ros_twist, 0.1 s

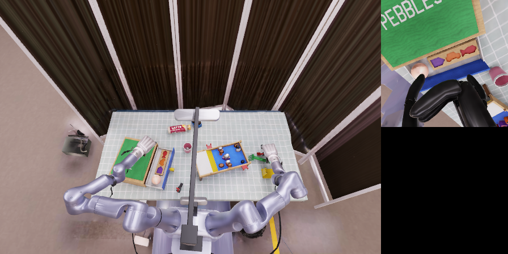R 447 -473 71, -3 24 -97, 99 15 1, 96, tips -39 72 132, -48 154 136, -43 80 79, -55 82 65, -70 76 55. L 396 281 210, -9 -15 -98, 83 -55 0, 69, tips 32 82 126, 50 136 140, 44 69 83, 55 73 67, 70 70 57. Camera -106 -2 1348, 51 3 -86, 4 -100 -1

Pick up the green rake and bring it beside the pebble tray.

right_twist: {linear: {x: 0.001, y: -0.001, z: -0.032}, angular: {x: 0.00, y: 0.00, z: 0.00}}
right_gripper: {position: 0.095}
right_thumb: {thumb_x: 0.000, thumb_y: 0.000, thumb_z: 0.000}
right_index: {index_x: 0.000, index_y: 0.000, index_z: 0.000}
right_middle: {middle_x: 0.000, middle_y: 0.000, middle_z: 0.000}
right_ring: {ring_x: 0.000, ring_y: 0.000, ring_z: 0.000}
right_little: {little_x: 0.000, little_y: 0.000, little_z: 0.000}
left_twist: {linear: {x: 0.000, y: 0.000, z: 0.000}, angular: {x: 0.00, y: 0.00, z: 0.00}}
left_gripper: {position: 0.073}
left_thumb: {thumb_x: 0.000, thumb_y: 0.000, thumb_z: 0.000}
left_index: {index_x: 0.000, index_y: 0.000, index_z: 0.000}
left_middle: {middle_x: 0.000, middle_y: 0.000, middle_z: 0.000}
left_ring: {ring_x: 0.000, ring_y: 0.000, ring_z: 0.000}
left_little: {little_x: 0.000, little_y: 0.000, little_z: 0.000}
